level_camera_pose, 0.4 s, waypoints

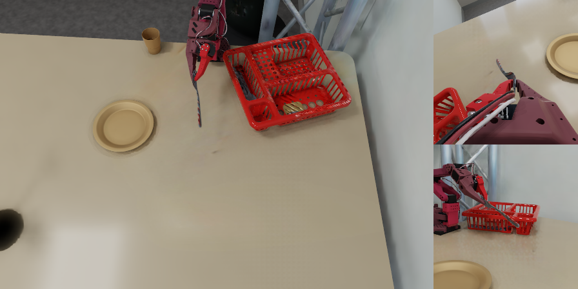R -43 599 493, -16 57 -81, -91 24 34, 3. Camera 740, 0 89 45, 100 0 0
R489650373484557419409524534003

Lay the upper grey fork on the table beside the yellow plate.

R482655371475551418433552553000
